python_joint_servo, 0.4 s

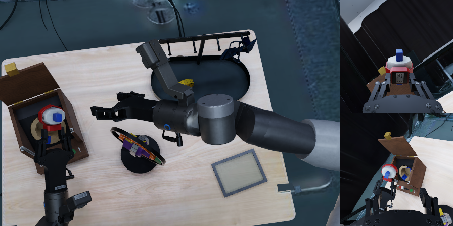R joints 63 37 -64 -120 128 25 -47, 399 89 346, 40 75 -53, 50 -66 -56, 70. L joints 15 47 39 -99 25 -18 66, 385 237 235, 88 -11 45, 21 -78 -59, 33. Camera 120 -1 1121, 30 -4 -95, -13 -99 0
right.servo_j([1.095, 0.641, -1.123, -2.091, 2.238, 0.437, -0.819])
right.gripper.move(0.070)
left.servo_j([0.268, 0.819, 0.688, -1.722, 0.429, -0.313, 1.154])
left.gripper.move(0.033)

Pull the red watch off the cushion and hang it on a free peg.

right.servo_j([1.095, 0.640, -1.121, -2.091, 2.238, 0.437, -0.820])
right.gripper.move(0.071)
left.servo_j([0.114, 0.554, 0.651, -1.505, 0.778, -0.310, 1.245])
left.gripper.move(0.000)
